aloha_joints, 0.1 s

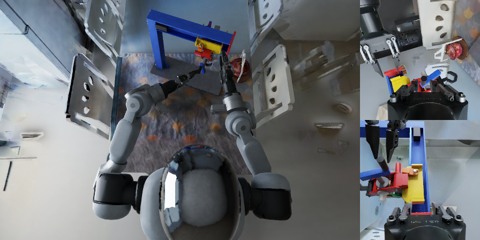R joints -65 69 9 131 -80 -20 -33, 544 -125 380, 98 18 3, -2 -1 100, 44. L joints -118 70 162 -119 67 -35 37, 508 -27 303, 59 -78 -20, 11 33 -94, 26. Camera -8 28 1217, 31 1 -95, 2 -100 -1
[-2.065, 1.227, 2.822, -2.078, 1.166, -0.603, 0.654, 0.25, -1.140, 1.196, 0.151, 2.288, -1.389, -0.353, -0.575, 0.43]

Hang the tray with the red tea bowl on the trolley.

[-2.049, 1.211, 2.801, -2.101, 1.149, -0.606, 0.659, 0.26, -1.166, 1.185, 0.153, 2.305, -1.391, -0.357, -0.582, 0.43]
